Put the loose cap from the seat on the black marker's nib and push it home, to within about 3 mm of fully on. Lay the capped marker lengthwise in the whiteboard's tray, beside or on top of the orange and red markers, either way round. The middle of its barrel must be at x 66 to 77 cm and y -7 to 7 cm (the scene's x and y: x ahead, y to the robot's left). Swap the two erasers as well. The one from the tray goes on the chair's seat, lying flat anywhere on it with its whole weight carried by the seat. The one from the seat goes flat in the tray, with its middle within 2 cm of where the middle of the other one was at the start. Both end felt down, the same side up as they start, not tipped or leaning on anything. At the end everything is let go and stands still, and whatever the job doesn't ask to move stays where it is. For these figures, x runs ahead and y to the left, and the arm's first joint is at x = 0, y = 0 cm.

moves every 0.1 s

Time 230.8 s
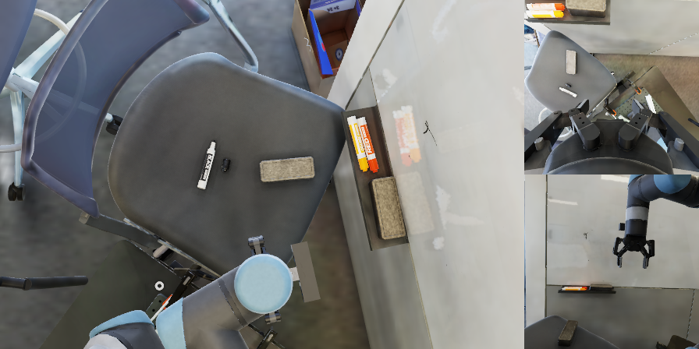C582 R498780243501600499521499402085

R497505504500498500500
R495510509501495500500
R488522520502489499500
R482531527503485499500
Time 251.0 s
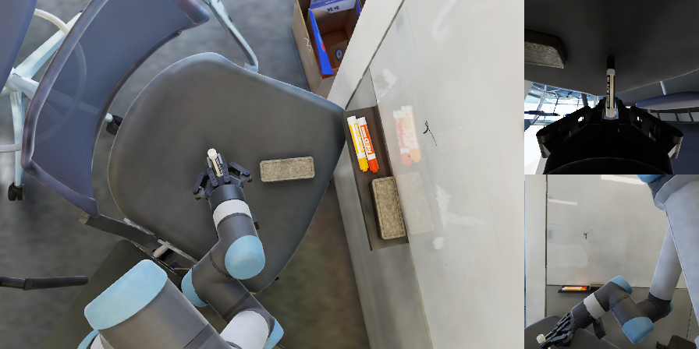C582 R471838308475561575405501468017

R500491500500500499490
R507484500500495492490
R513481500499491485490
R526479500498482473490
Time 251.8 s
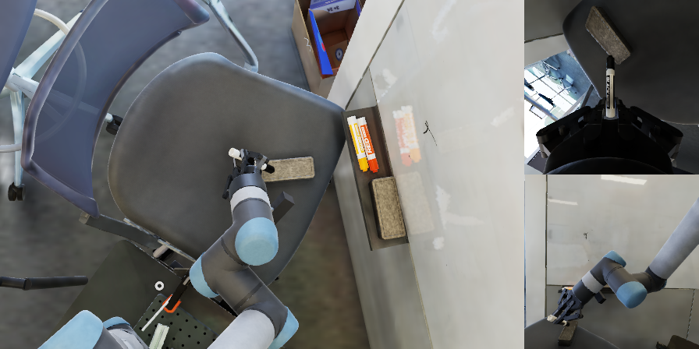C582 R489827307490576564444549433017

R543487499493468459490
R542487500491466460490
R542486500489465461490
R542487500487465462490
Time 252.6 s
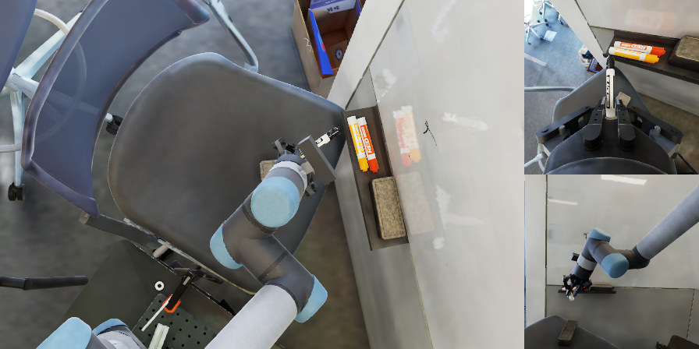C582 R519817306522588542556524421017

R542489500478463470490
R542489500475463472490
R542489500474463473490
R542488500471463475490
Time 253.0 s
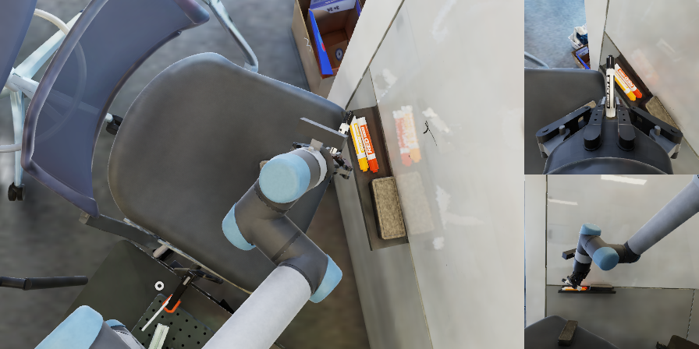C582 R536812305540588527588471462017

R542489499470463476490
R538490499471467479490
R535491500473470481490
R524494501481479486490
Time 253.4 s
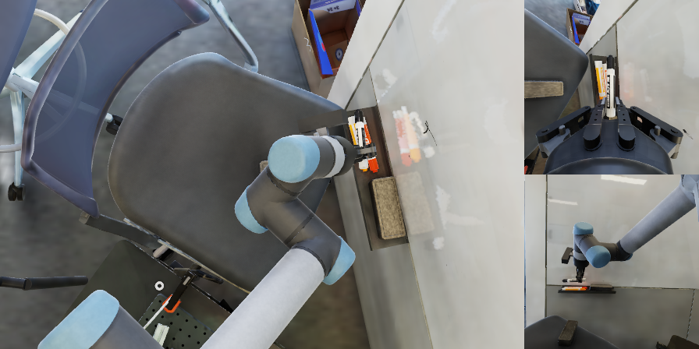C582 R550807305554583515582444514017

R517497501487485490490
R507500501494494496490
R503502501497497499490
R500502501
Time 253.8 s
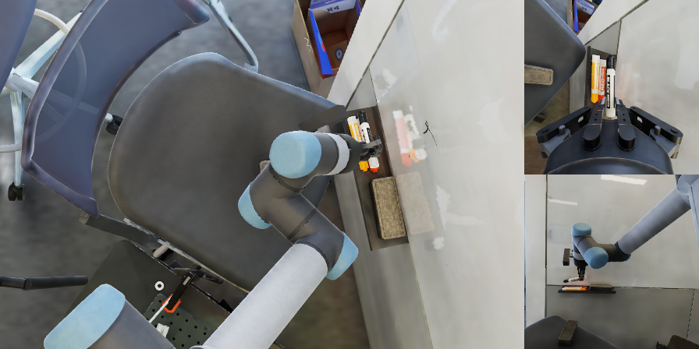C582 R553806305558580514576441526017

R500502501
R500502500
R500502500
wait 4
R502503500
R504504501
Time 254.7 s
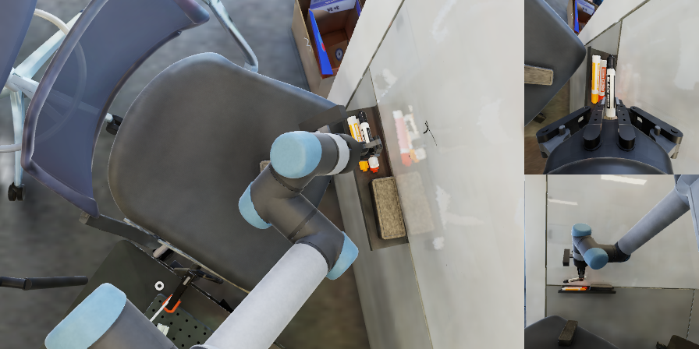C582 R554807305558581514576441526017

R508509502
R511511503
R513514503
R513514502
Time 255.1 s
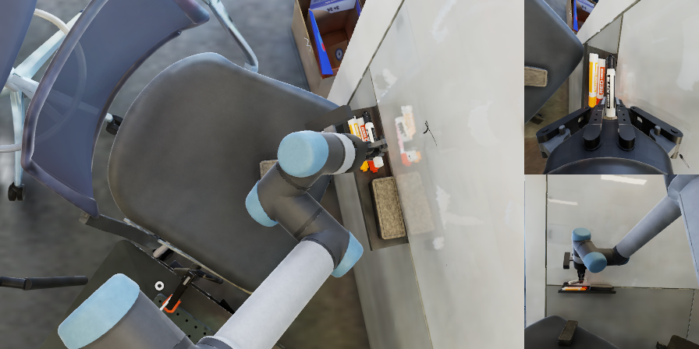C582 R557812306557581514576441526017

R510513501
R507510501
R504505501
R503503500
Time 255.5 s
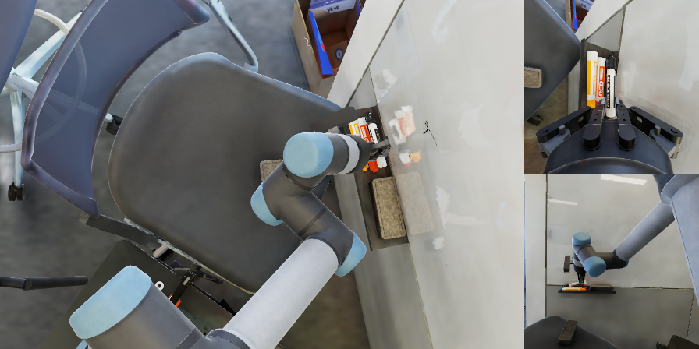C582 R559815306557581514576441526017

R502501500500500500514
R502501500500500500509
R501500500500500500509
hold
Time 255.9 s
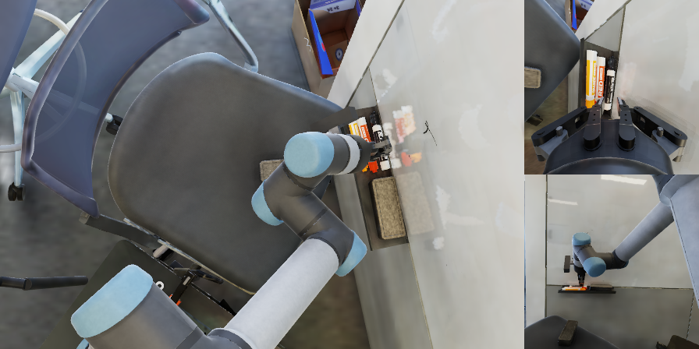C582 R559815306557581514576441526026

hold
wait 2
R498497499
R495494499
R491488493
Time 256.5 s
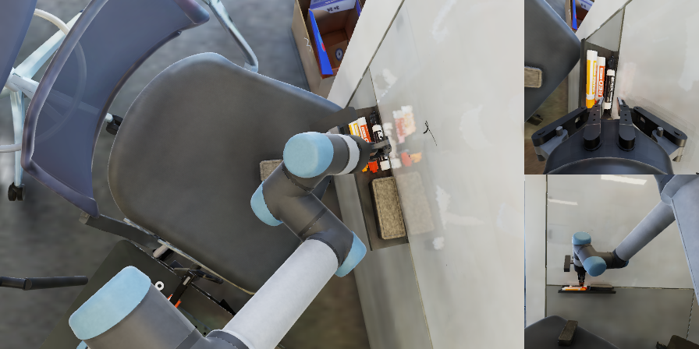C582 R559814306557581514576441526026

R488483488
R489481475500501501500
R492481466500501502500
R497486458500502504517
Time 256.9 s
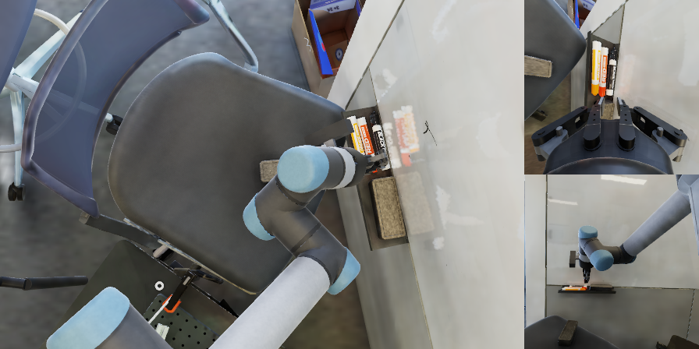C582 R555808297556582513578442526027

R499491457500502504517
R501501463500503506530
R500507469500503506519
R500512473500504507531
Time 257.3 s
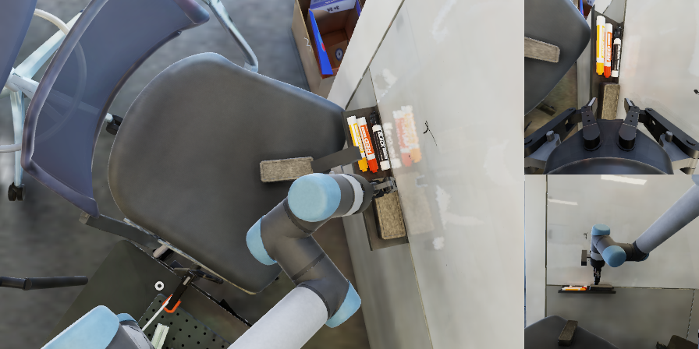C582 R556809284551586511583448523057

R500513473500504507520
R500515474500505508527
R500515474499505508516
R499512479499504507511
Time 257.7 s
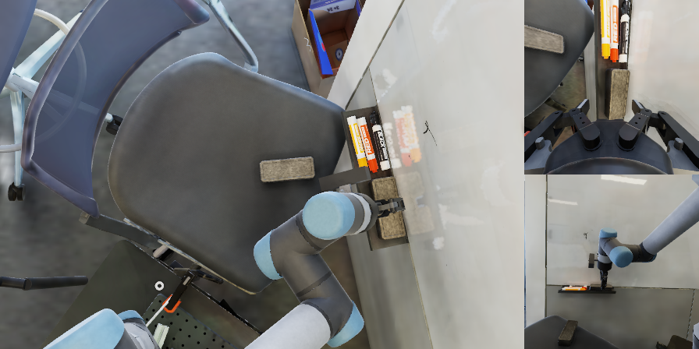C582 R556814275543590508588457518085

R499509484499503505500
R499504492
R499502496
hold
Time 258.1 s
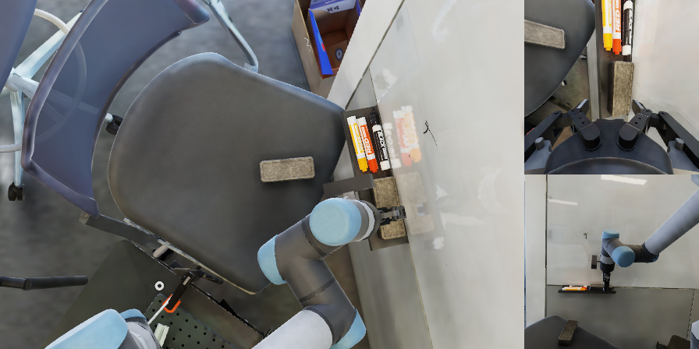C582 R556816272540592507590460516085

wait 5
R500503503
R502506507
R504513514
R505518518
R504519516
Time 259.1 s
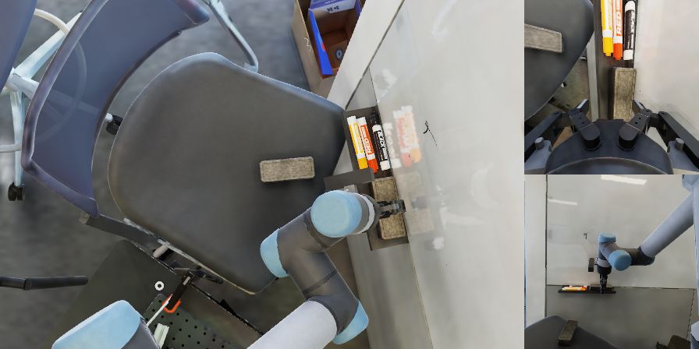C582 R557821276540592507590460516085

R503516510
R501511503
R500508499
R499505490
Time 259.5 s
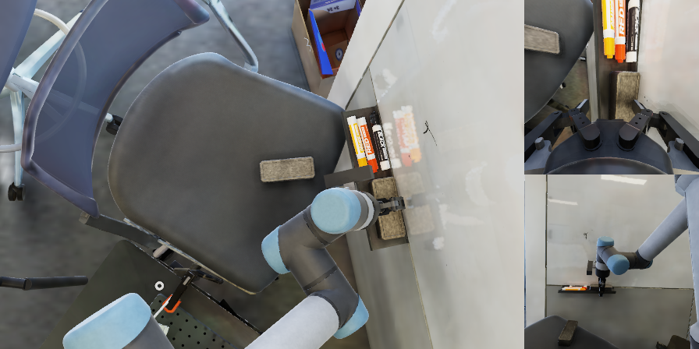C582 R558824277540591507590459516085

R498504482
R497502474
R497501472
R497501471
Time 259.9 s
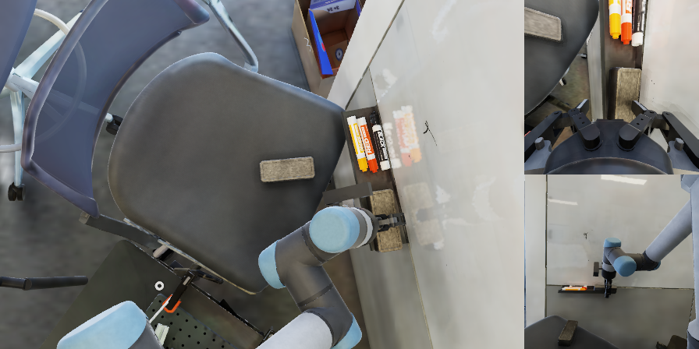C582 R557825268540591507590460516085

R497501473
R496500477
R496500482
R495496489
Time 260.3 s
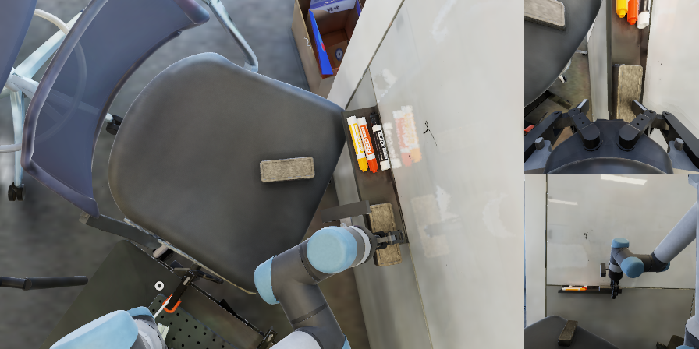C582 R555824260540591507590460516085

R495493493
R499489494
R504487492
R513488487500500500480
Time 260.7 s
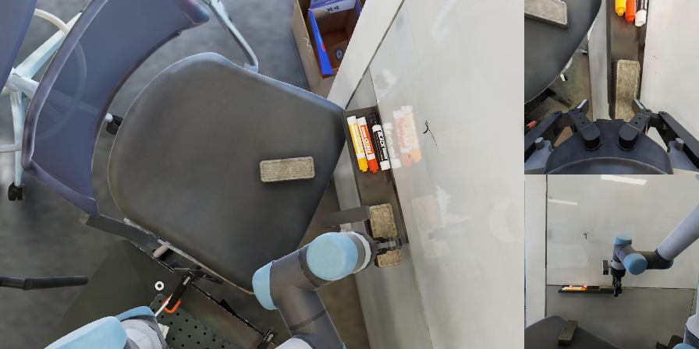C582 R555821257540592507590460516084

R519489483500500500480
R519492485500500500483
R514493490
R507496496
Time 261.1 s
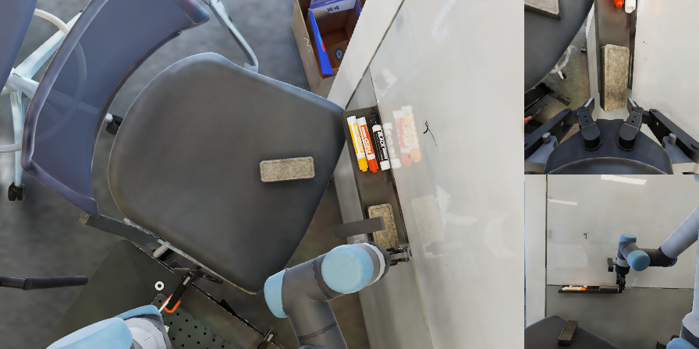C582 R561818252539592507590460516065

R504497499
R501498501
R501498501
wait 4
R502502501
R502504501500501500500
R504509502
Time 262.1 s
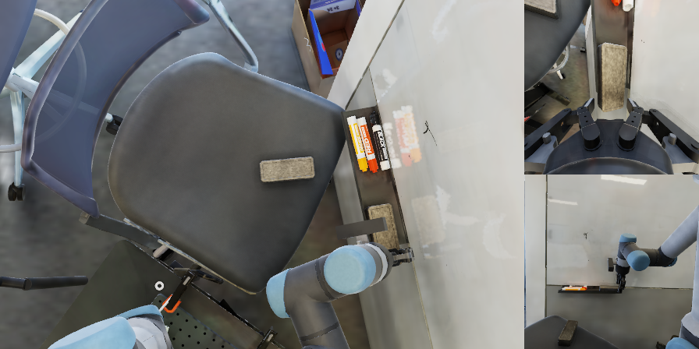C582 R562819252540592507590460515065

R506512502
R507515502
R506514501
R505512501
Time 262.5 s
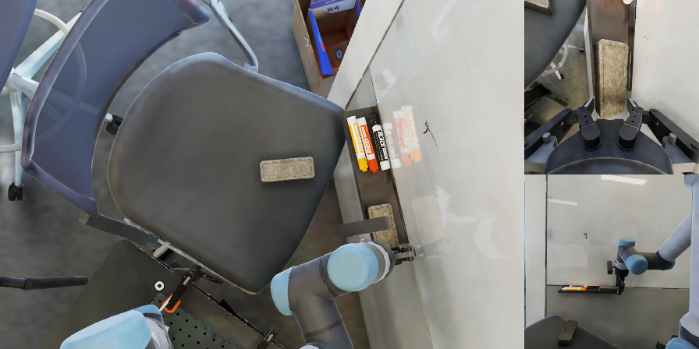C582 R564823253540591506590460515065

R503509500
R501505500500501500460
R499501499500501500460
R499501499500501500460
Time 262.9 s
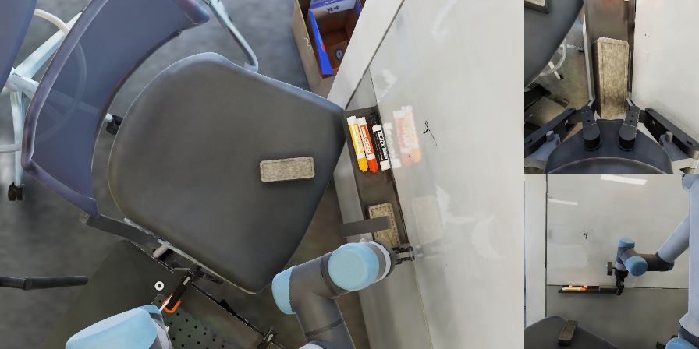C582 R564824253540591506590459514055

R499501499500500501460
R499502499500500501460
R499502499500500500460
R499502499500500500460
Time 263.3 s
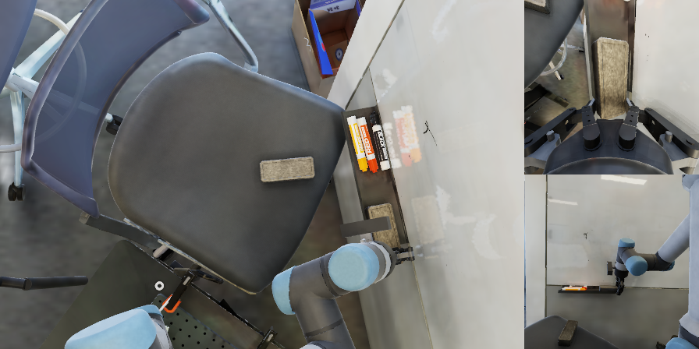C582 R564824253540591506590459514054

hold
hold
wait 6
R500500500
R500498500
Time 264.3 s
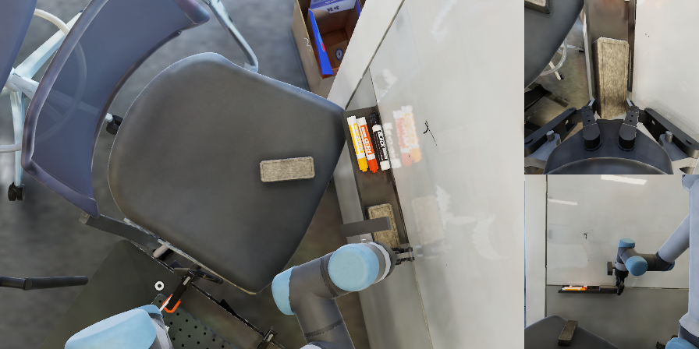C582 R564824253540591506590460514054

R501493500
R501487500
R500479500
R498474501500499499490
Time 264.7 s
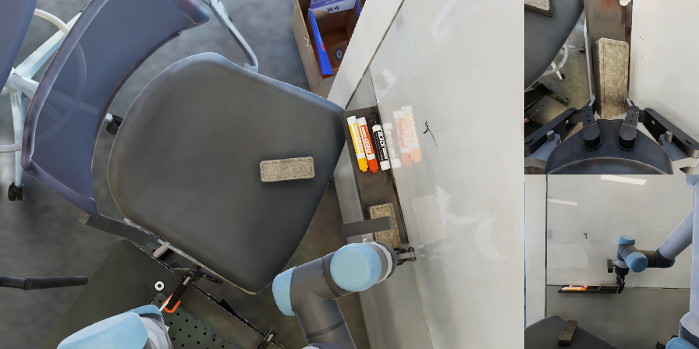C582 R564821253539592506591461515054

R500500500500500500490
R500500500
R501513500
R500503501
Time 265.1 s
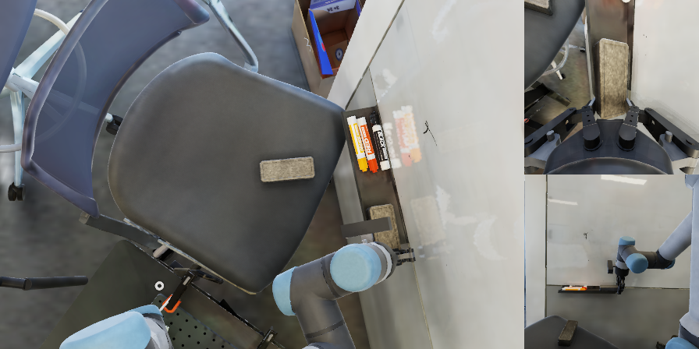C582 R564822253539592506591461515054

R501502501
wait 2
R501499500
R501499499
R503498498
R504497497
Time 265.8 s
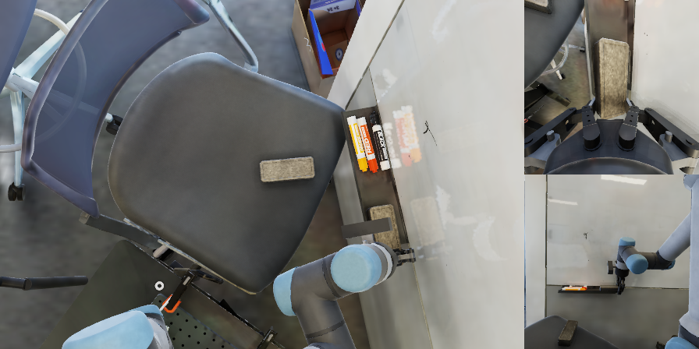C582 R564823252539592506591461515054

R505496497
R504496498
R503496499
R502496500
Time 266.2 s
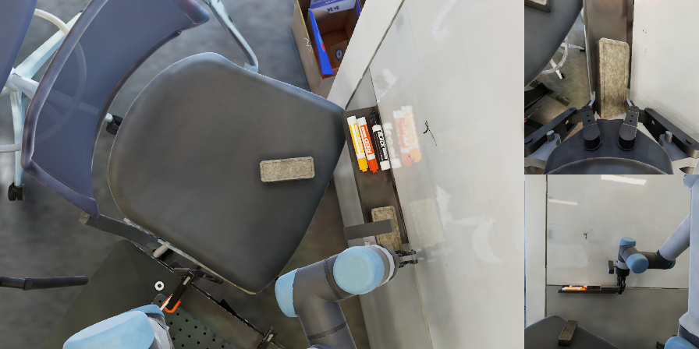C582 R565822252538592506591461515053

R502497500
R502497500
R502498500
R501498500
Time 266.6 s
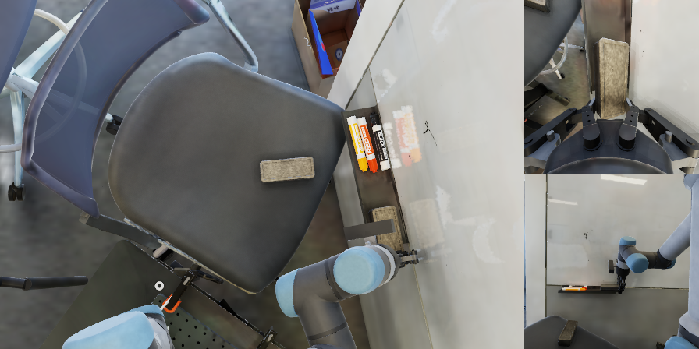C582 R565822252539592506591461515053

hold
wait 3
R500499500
R500498500
R500494500
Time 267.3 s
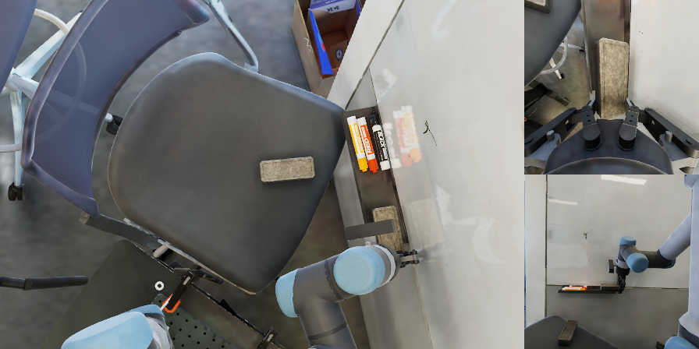C582 R565821251539592506591461515053

R500491500
R498485500499499501490
R496481500
R485482503498493502490
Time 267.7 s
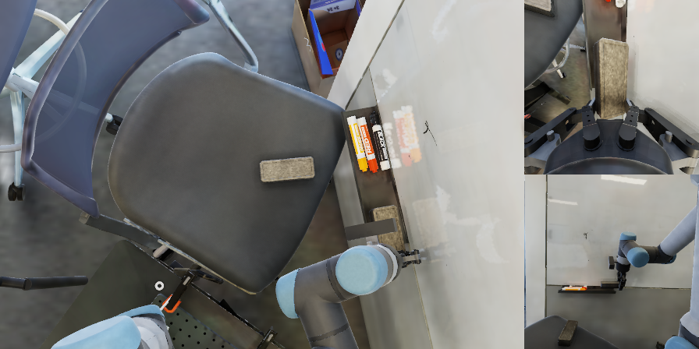C582 R565817251538592506591462516053

R476486507498487503490
R458496514496476505490
R447503518494470506490
R439514522494463507490
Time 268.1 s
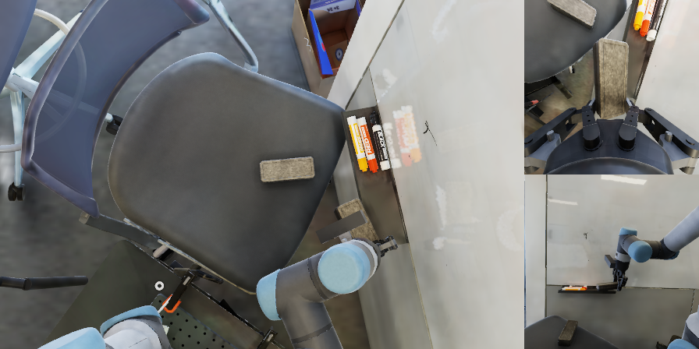C582 R550814256530595511584469545053

R439519523495461507490
R443529525496460506490
R447535526497460505490
R454545528499459505490
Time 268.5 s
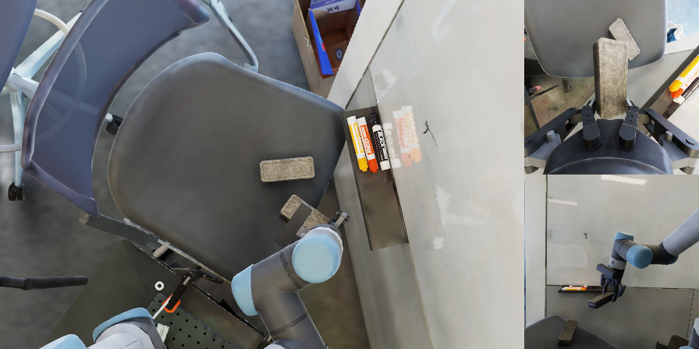C582 R530824266515597518553477582053

R457550528501459505490
R461553528502461504490
R461553527503462503490
R469548521503470502490
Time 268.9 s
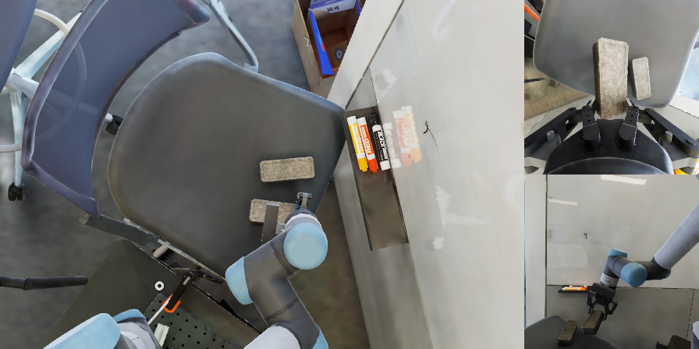C582 R517842276500597525509475596053

R474543516502476502490
R485530508501488502490
R490521504500494501490
R496510500
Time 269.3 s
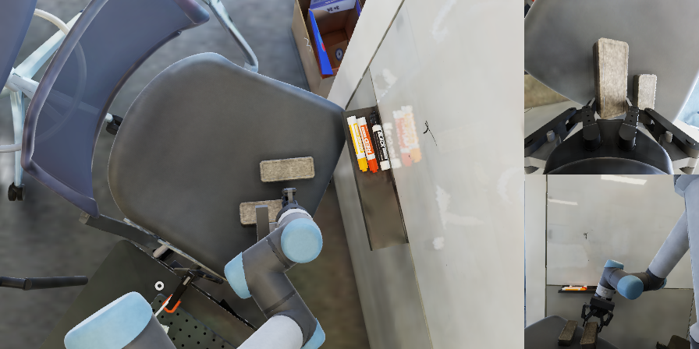C582 R512852280495596527494473596053

R497506499
R497503499
R497503499
R497503499
R497502499
R498502499
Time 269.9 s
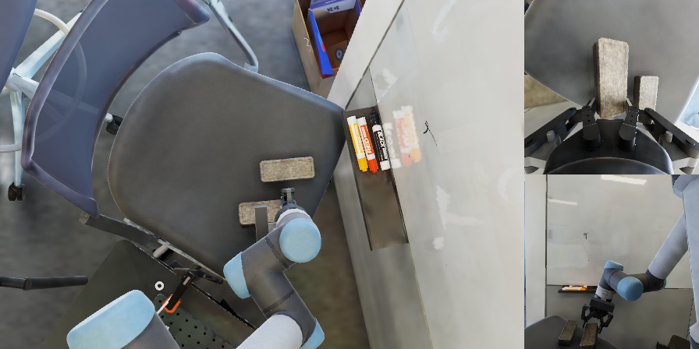C582 R512853280495596526493473596053

hold
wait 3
R499502500
R499505499499500501490
R499510499499500502490
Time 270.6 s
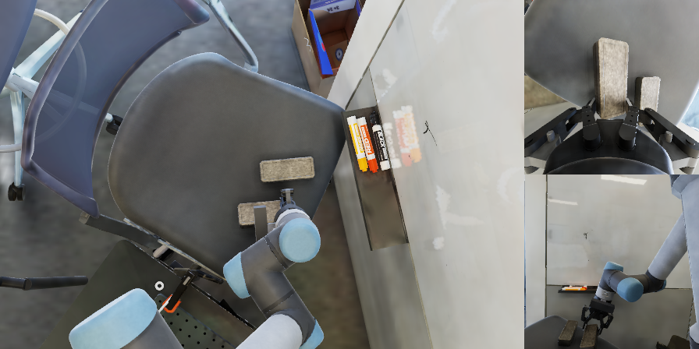C582 R511854279494597526494474596053

R499513498499500503490
R500513499
R501511499
R502507500
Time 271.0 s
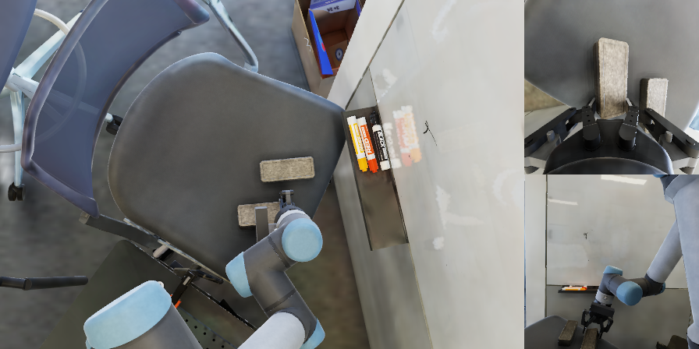C582 R511858279492597525494475597053

R501504500
R501502500499500500517
R501501500500500500517
R501501500500500500517
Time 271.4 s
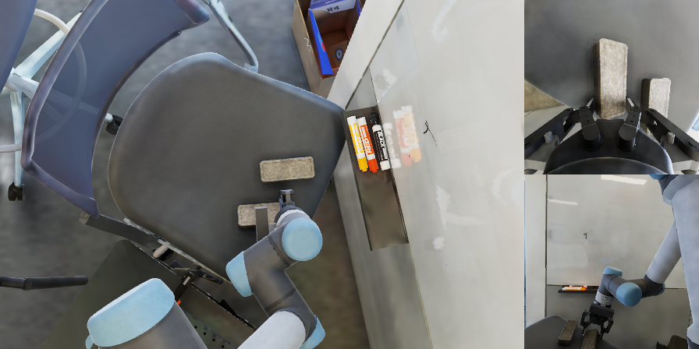C582 R511859279492597524494475597065

R501500500500500500511
hold
hold
hold
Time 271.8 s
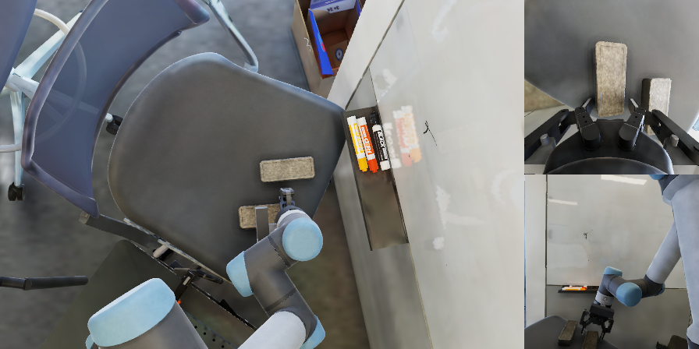C582 R511859279492597524494475597071

R501495500
R501490499
R502479499
R503471499
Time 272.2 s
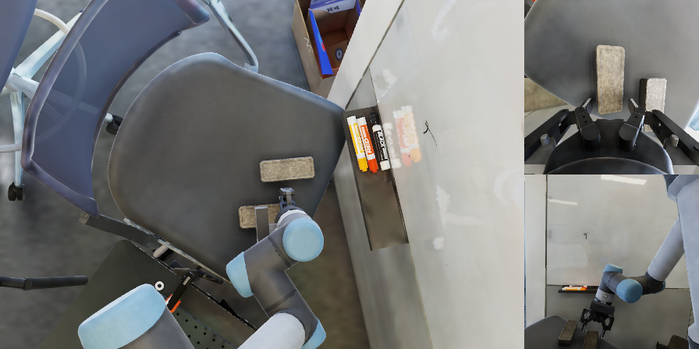C582 R511855278492597524494476597071

R508467509498500498500
R513470519496500497500
R519479538492500495500
R523487549490500495500
